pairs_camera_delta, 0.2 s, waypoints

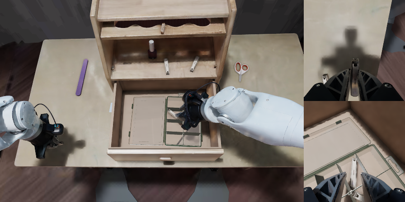R 107 42 825, -48 10 87, 53 -76 38, 24. L -350 152 810, 8 44 89, 11 89 -45, 13. Camera 867, -5 -39 -92

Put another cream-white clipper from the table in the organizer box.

R: position x=+34 y=-27 z=-47 rotation rx=-0.2 ry=+2.0 rz=-3.9 grip=+6 | L: position x=+79 y=-26 z=-52 rotation rx=-1.8 ry=+5.9 rz=+5.7 grip=-13
